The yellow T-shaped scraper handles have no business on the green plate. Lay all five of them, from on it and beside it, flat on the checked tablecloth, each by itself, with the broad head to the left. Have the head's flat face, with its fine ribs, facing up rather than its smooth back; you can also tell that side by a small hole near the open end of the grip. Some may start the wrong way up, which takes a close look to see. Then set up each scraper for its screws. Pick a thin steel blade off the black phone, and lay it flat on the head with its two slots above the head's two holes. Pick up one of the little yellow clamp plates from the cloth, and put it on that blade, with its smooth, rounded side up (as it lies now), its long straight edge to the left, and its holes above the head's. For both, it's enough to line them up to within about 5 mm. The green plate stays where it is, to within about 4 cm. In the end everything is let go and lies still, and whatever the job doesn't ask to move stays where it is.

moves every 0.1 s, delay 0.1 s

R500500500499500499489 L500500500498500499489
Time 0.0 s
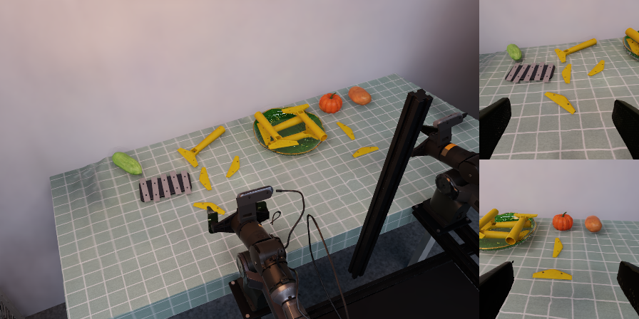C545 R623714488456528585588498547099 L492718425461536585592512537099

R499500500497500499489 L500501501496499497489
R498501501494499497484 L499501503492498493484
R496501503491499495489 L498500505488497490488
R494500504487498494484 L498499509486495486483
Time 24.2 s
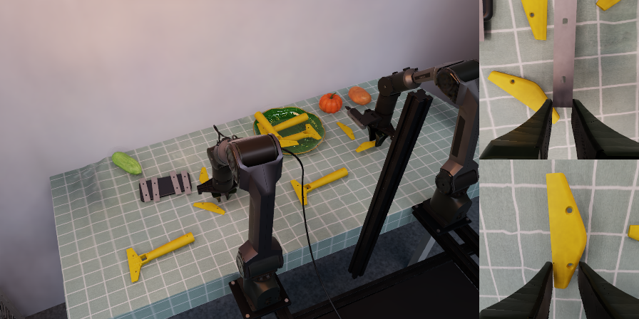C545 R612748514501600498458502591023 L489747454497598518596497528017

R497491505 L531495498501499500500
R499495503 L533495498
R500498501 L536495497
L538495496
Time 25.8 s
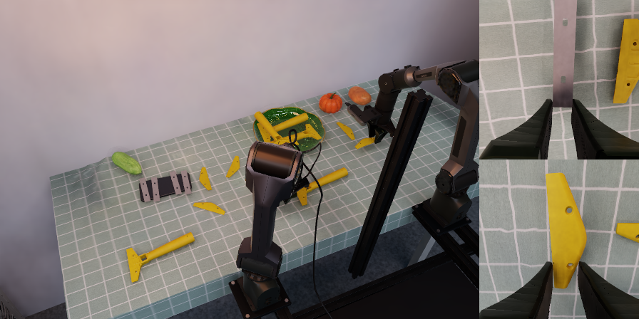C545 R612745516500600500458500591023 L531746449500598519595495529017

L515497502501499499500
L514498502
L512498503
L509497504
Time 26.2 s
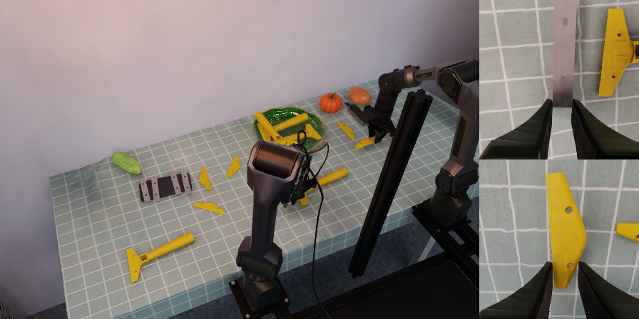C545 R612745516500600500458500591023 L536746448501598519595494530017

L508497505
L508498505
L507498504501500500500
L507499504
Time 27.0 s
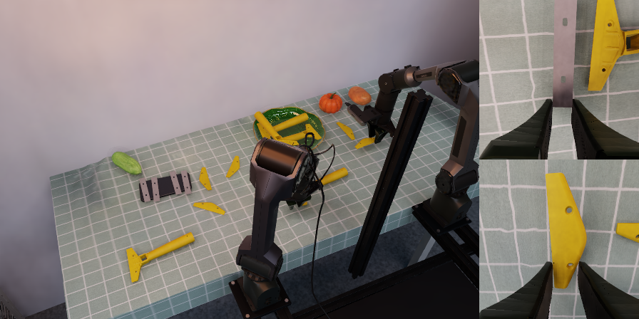C545 R612745516500600500458500591023 L539747447501598518595494531017

L503496507
L503496507
L503496507
L502497505
L501499503
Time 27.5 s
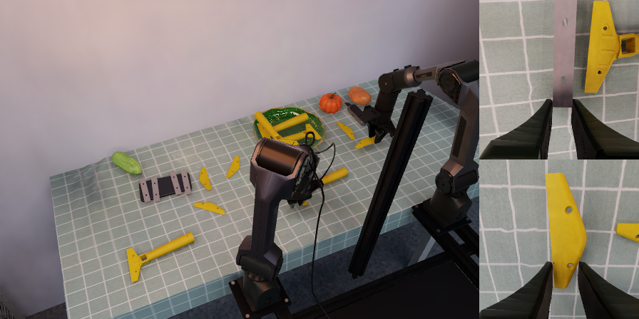C545 R612745516500600500458500591023 L540747448501598519595493531017

hold
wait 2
L505501502
L511502503501501500500
L522506507501502500500
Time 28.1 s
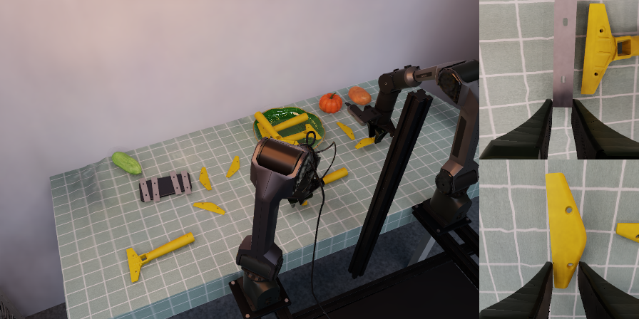C545 R612745516500600500458500591023 L541747449502598520595492531017

L530510509501502499500
L525513508
L516515505
L506512502
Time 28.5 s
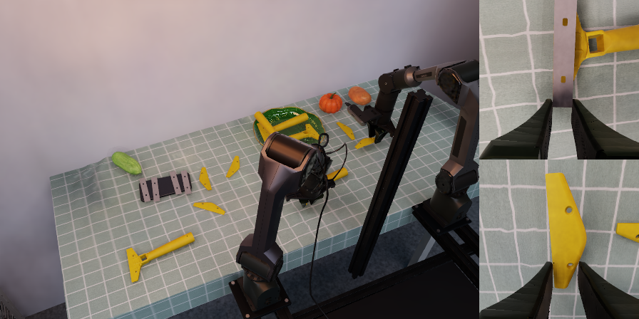C545 R612745516500600500458500591023 L549750452503598520595491529017

L502509501
L500504500
L499502499
L499501499
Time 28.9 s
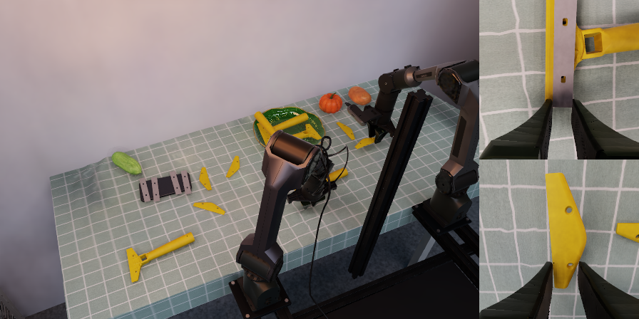C545 R612745516500600500458500591023 L551753453503598521595491530017

L499502499
L499502499
L499501499
L499500499500501500514
L499501499500501500513
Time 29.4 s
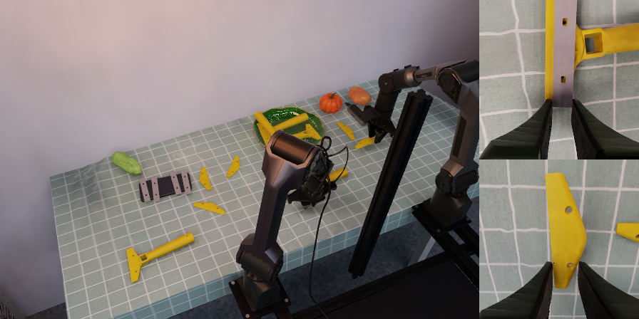C545 R612745516500600500458500591023 L550753453503598521595491529022

L499501499500501500507
L498501498
L498501498
L498501498
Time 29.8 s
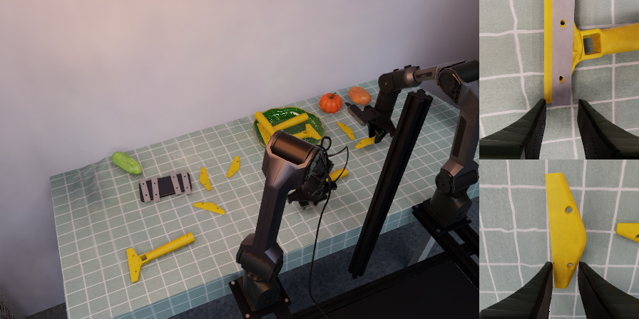C545 R612745516500600500458500591023 L551753453503598521595491529029

hold
hold
L500492500
L500485501
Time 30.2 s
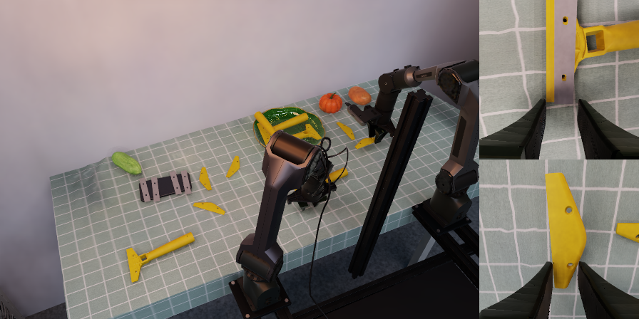C545 R612745516500600500458500591023 L550753452503598521596491528029

R498500499500502500500 L495480513501499500508
R497499497500503500500 L491478526500497500508
R497499497500504500500 L489479533501497500500
R492499491500508500500 L487481537501497499508
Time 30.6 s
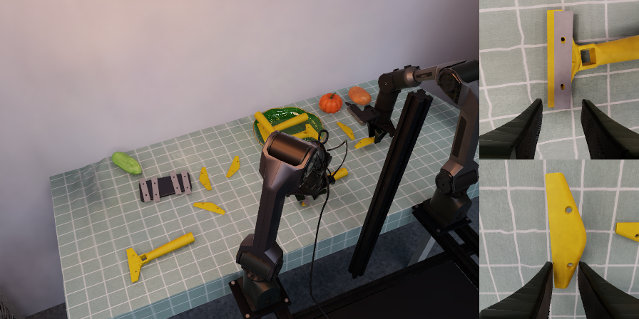C545 R611745515500600501460499592023 L548747458503597522595491528036

R487500485500511500500 L485485537500497500508
R485500480500513500500 L484486538499497500500
R490502484500510499500 L488490528
R486501479500510499500 L489490527
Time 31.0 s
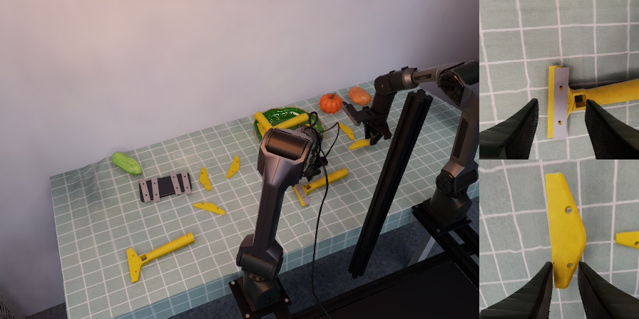C545 R606744511500600501472499596023 L544743470503597523595490530044

R480501474500512499500 L488490530499498499500
R474500468500514500500 L486488534
R481501476500511500500 L489491526
R482501476501511499500 L490492524500497500500
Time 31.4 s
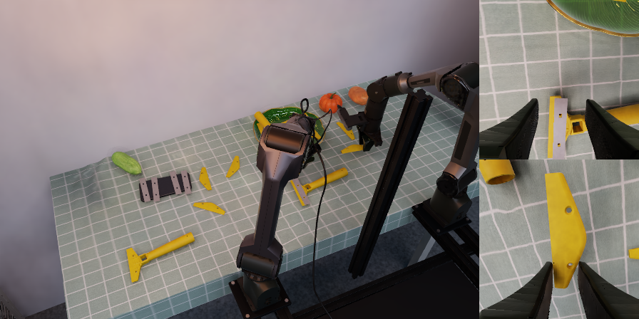C545 R598743502501600501484499599023 L540740480503597524594490531044

R479501474501512499500 L490492525
R475500469501514499500 L488491529500497499500
R483501477500510500500 L490492522
R483501477500512499500 L490493521
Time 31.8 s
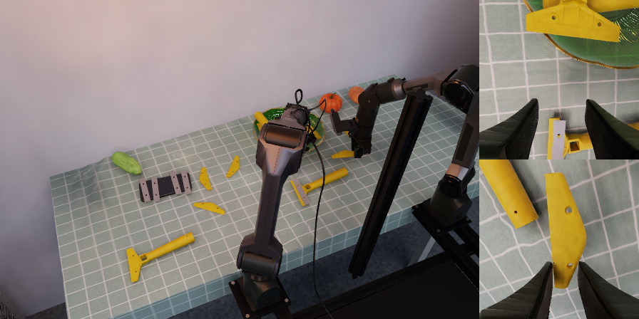C545 R591743495501600502495498600023 L538738487502597524594489533044

R480500474501513499500 L491492524499497499500
R479500473501515499500 L490492524
R476499473501517499500 L489491526500497499500
R475499472501519499500 L488491527500497499500
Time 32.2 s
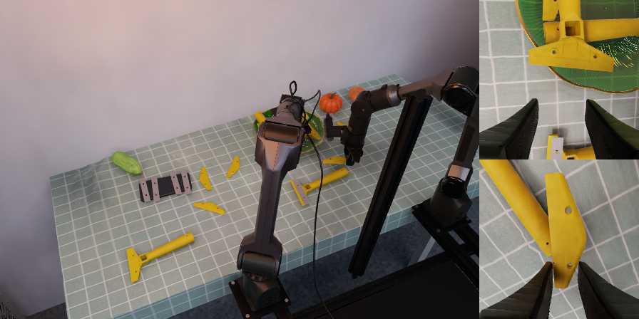C545 R583742485501600504511496599023 L535736496502597524593489535044

R482501479500515499500 L491493520
R483503479500516499500 L491493520500497499500
R481503477501517498500 L490493521500497499500
R479503475501521498500 L490493524500497499500
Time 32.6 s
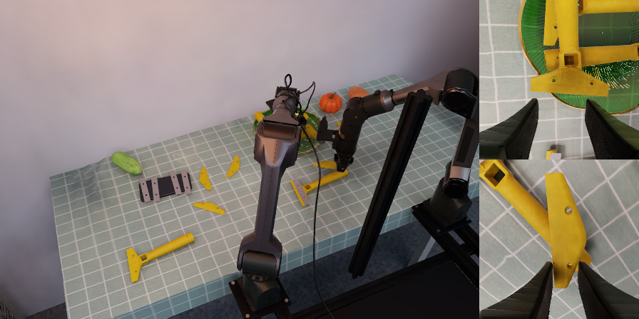C545 R575741478501600505529495595023 L532735503502597525592488536044

R479503476501523498500 L489493523500496499500
R482503479501523498500 L490493521500496499500
R484503481501523498500 L491494519500496498500
R486503482501523498500 L492494517501497498500
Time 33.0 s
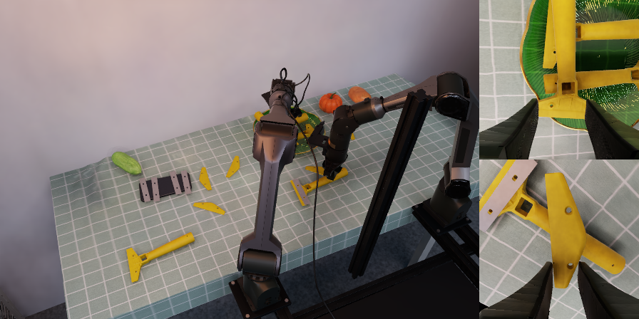C545 R567741470503600505552494585023 L529733511502596526591488539044

R487503484501523498500 L492494516501497499500
R489504486502523498500 L493495515501496499500
R490504487502522498500 L493495514500496499500
R491505488502522498500 L492496512500496499500
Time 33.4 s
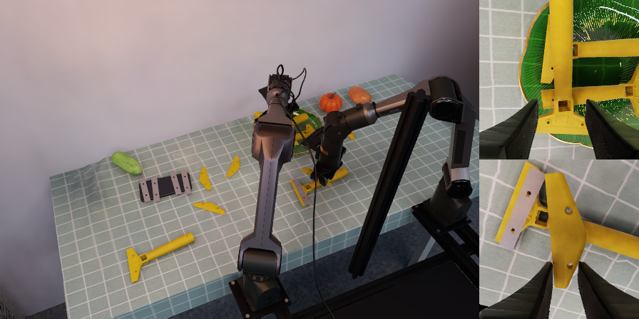C545 R562741464504600506572493569023 L528733516502596528590486541044

R493505490501521498500 L492497511500496499500
R496504494501515498500 L493497507500496499500
R498504495501514498500 L495498506501497499500
R497505495501514498500 L495498505501497499500
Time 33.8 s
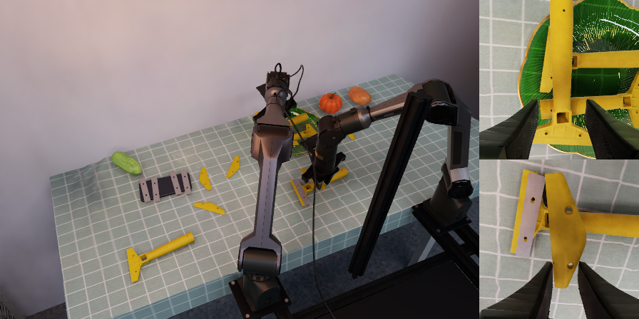C545 R559741462505600506584492554023 L527733519502596528590486542044

R497505495501514498500 L495498506501497499500
R497506495501516498500 L496498506501497499500
R498506494501517498500 L496497504501497499500
R499506495501513498500 L496497502
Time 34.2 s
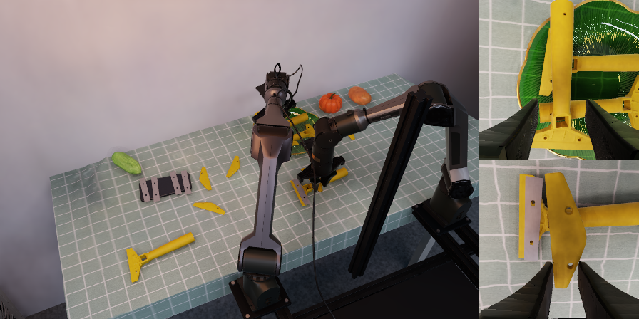C545 R557742460506600506592492537023 L526733520502596528589486543044

R501506497501510498500 L496496502
R501506498500508498500 L496496502
R502505499500505498500 L496496502
R502505499500503498500 L497497501
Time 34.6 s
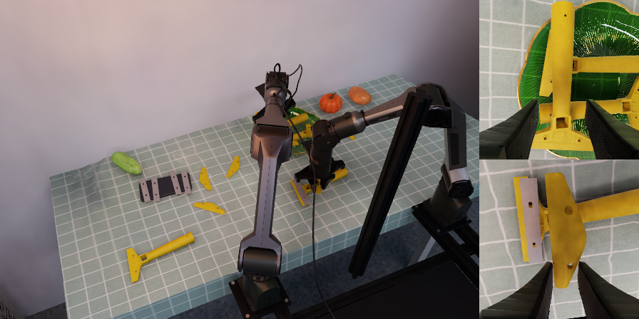C545 R557742459507600506595492529023 L526733520502596529589485544044

R503504499 L498498500
R503504499
R503504499
R502504499
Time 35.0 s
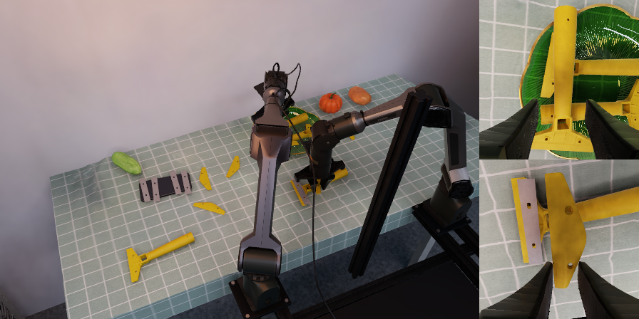C545 R557743459507600506596491527023 L525733520502596529588485545044

R501502499
R501501500
hold
hold
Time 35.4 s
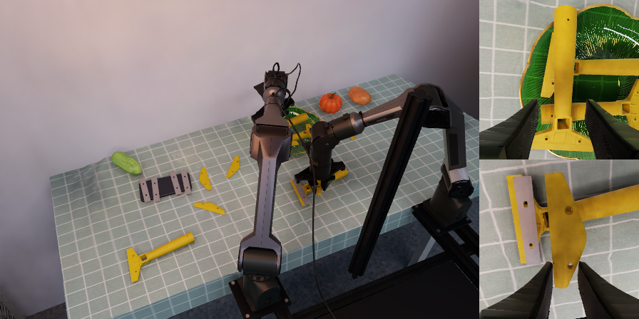C545 R557744459509599506596490527023 L525732520502596529588485545044

R494502499 L503506502500501502500
R488504498500501501500 L505512504500501503500
R477511496500502502500 L506522507500501504500
R470517494500503502500 L506531510500501505500
R476520495500503502500 L506527510501502504500
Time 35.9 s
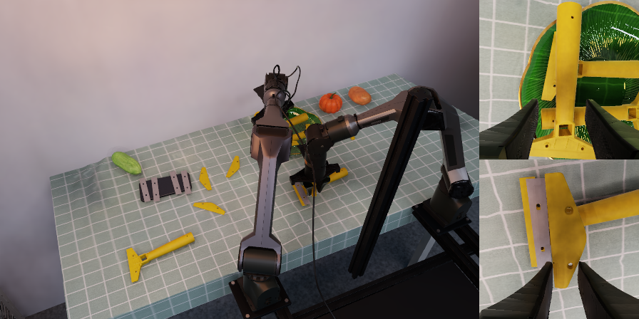C545 R551747458508599506596491526023 L525738521499596527588488546044

R485520496 L505520509502502503500
R492514498 L504510507502502502500
R494508499 L504505506503502501500
R495503500 L504503505
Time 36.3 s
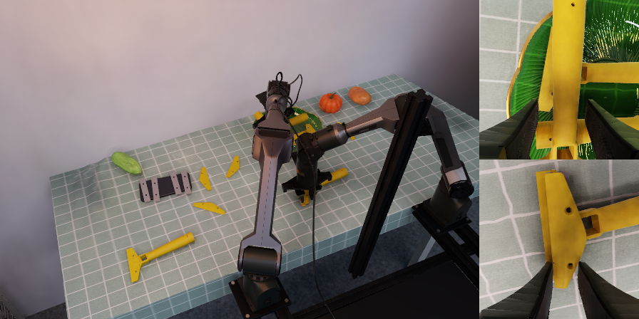C545 R549752457509599506597490524023 L526744522498596527588489545044

R495501500 L503502504
R496501500 L503502502501501501495
R497501500 L504503500500501502495
R496501500 L504503500500502502492
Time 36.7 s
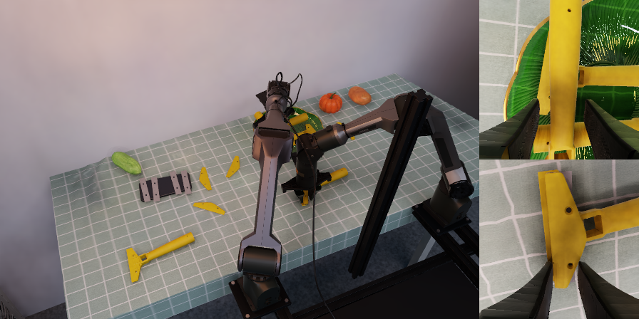C545 R549752457509599506597490524023 L526744523498596528588488545041

R497501500 L503502500500502501492
R499501500500500501514 L503501501500501501492
R500501500500500500513 L502501501501501501492
R501501500500500500507 L502500501501501501492
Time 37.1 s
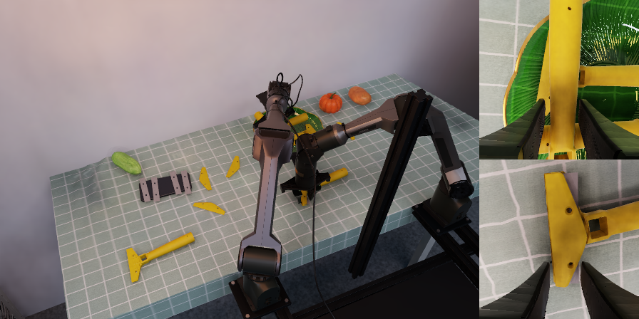C545 R547752457507600506597492524032 L526744523497596528589489545029

L501500500500501500492
R501494500 L498495499500501500492
R502487500 L497490498500501500492
R508476505499496501509 L488488489500506500495
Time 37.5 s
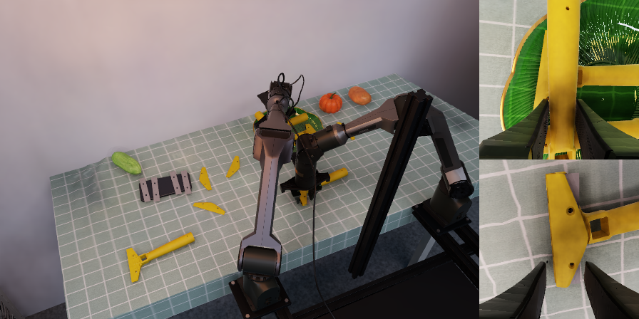C545 R548752457507600506597492524035 L527744524497596529589490544024

R513464511499492504509 L480486480499510499506
R514464512499491504500 L476486480500511499500
R517468521500491504500 L474488477501510498500
R518472527500491503500 L474491472502510498500
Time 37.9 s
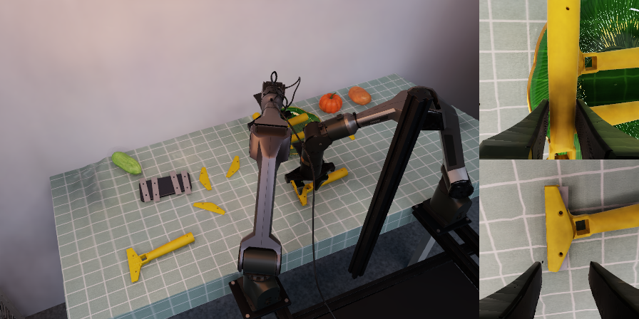C545 R550742460501600506595498532044 L520741516500596527594491533024

R518472531500490503500 L475493467502510499500
R513479522500493503500 L482494478502507499500
R511483525500492502500 L484495477502507499500
R512484531500491502500 L483496473502508498500
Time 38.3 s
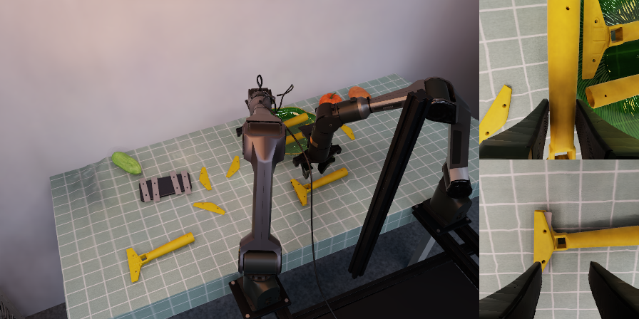C545 R554735469496600506592502540044 L514740507503596527597490522024

R512483539500489502500 L480497465501509498500
R510486528501492502500 L484497476502506498500
R508489529501491501500 L485498475502506499500
R506489534501489502500 L484498471502507499500
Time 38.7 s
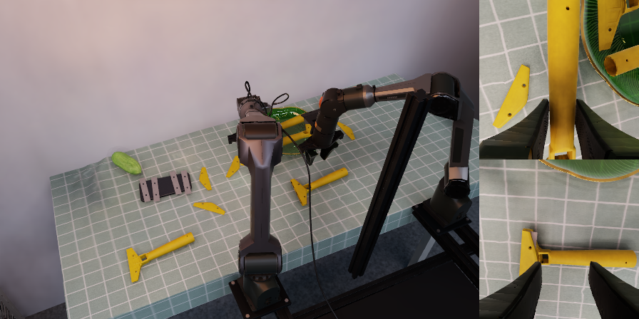C545 R556732479494600505588503547044 L509740497507596526599489513024

R505488541502487502500 L482499464501509499500
R504490531502490502500 L486499475501506498500
R503494531502489501500 L487500474502507498500
R502496535502488501500 L486501470502508498500
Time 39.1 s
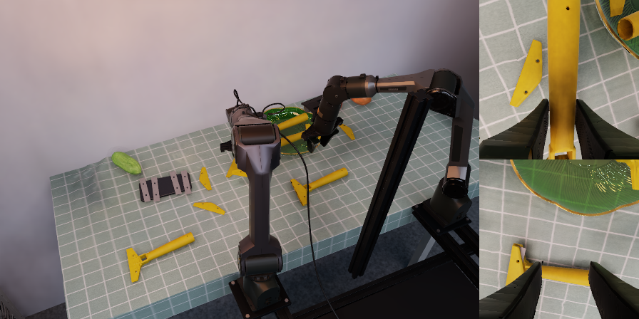C545 R558729490490599506582504557044 L505740487510596525599489504024

R501497541502485501500 L484501464501509499500
R501498544503483501500 L483502462501510499500
R500499544503481501500 L484502461501511499500
R500499536503484501500 L487502468501510499500
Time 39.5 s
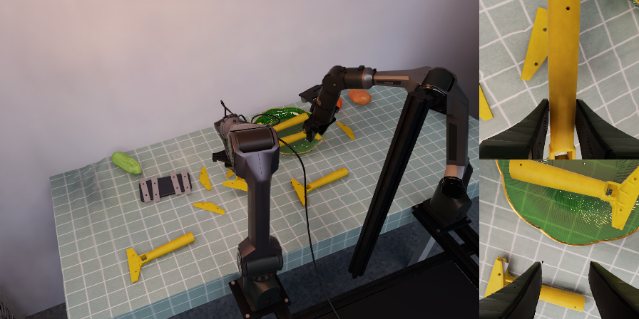C545 R558729503488599507572504569044 L500741475514596524599488492024

R499500535503482501500 L489503468501511499500
R497501537504480501500 L489504464501512498500
R498501527503484500500 L493503472501509498500
R498501526504483500500 L494503472500510498500
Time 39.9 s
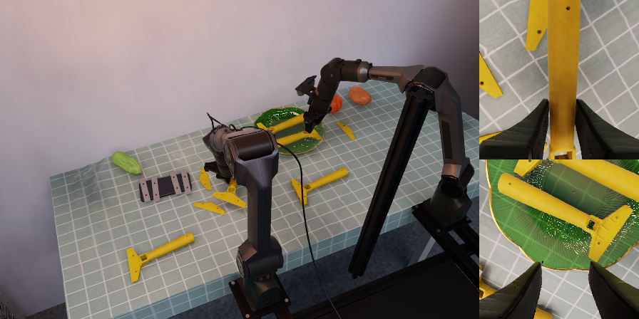C545 R557730516485599508555502584044 L495742463517596523596489476024

R496501528504481501500 L495503469500512498500
R494502532505477501500 L495504465500515498500
R494503532505476501500 L496505465499516497500
R494504528506476500500 L498505468499516497500
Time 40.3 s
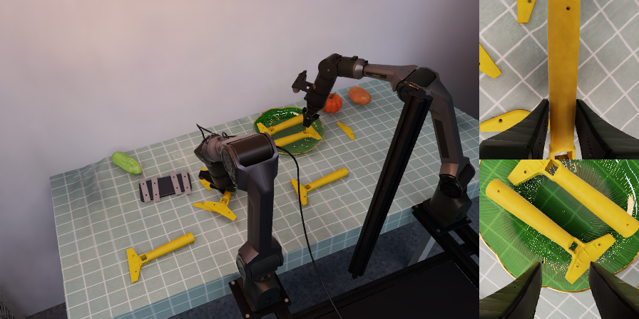C545 R555732524483598508538499592044 L492744455519596520593489464024

R494503525506476500500 L499505470499516497500
R493503522506476501500 L501504472499516497500
R492502520506476501500 L503504474499517497500
R492502517506477501500 L504504475499517497500
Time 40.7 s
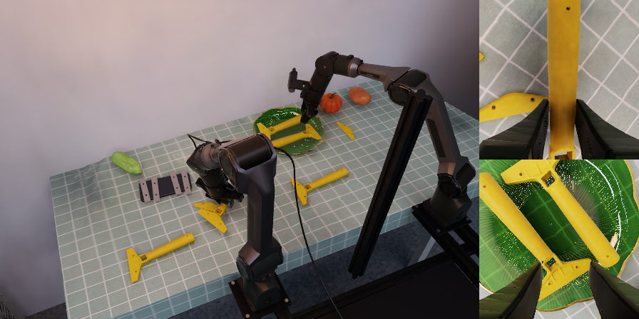C545 R552735532479597509512493599044 L490745447524596516584488447024

R491502515506477500500 L505505476499517497500
R491502512506478500500 L506505477498517497500
R491502510505479500500 L507505480498516497500
R495500506503485500500 L507504484498511497500
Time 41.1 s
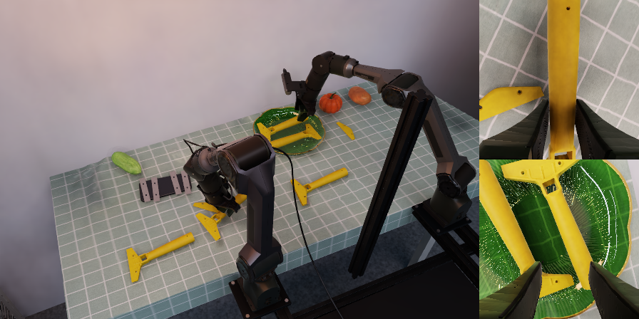C545 R549737537476597510487487598044 L491747441526596511572488432024

R495499504503486500500 L509504486498511497500
R495499503503487500500 L510505487498511497500
R495499503503487501500 L511505488497510497500
R495499502503487500500 L513505490497512497500
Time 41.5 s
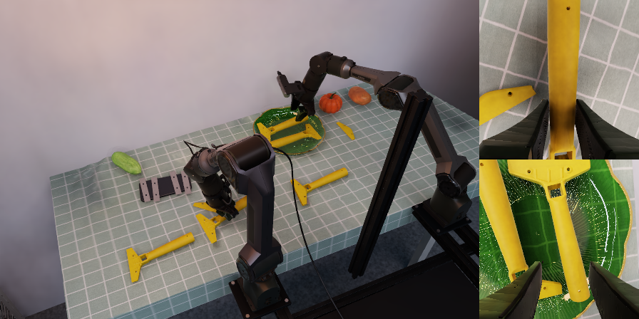C545 R547738538475596509472483594044 L491748439527596508563489423024

R494499501503486500500 L514505492497513496500
R496498500503489500500 L513504493497510496500
R496498499502491500500 L511503494497509497500
R496498498502491501500 L510502495497508497500
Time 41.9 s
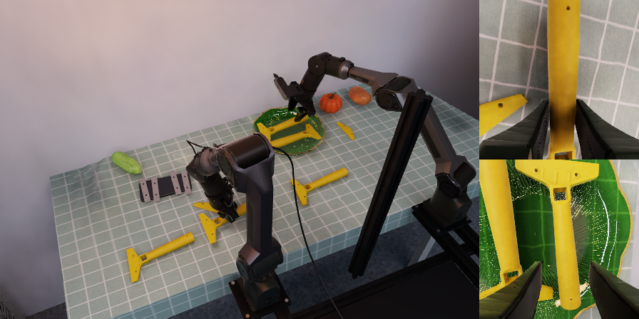C545 R545739539474596509460481589044 L493749438528596504553488416024

R496497498501493501500 L508501495497506497500
R497497498500496501500 L506500496498503497500
R498497499 L505500497498502497500
R498497499 L504500498499501497500
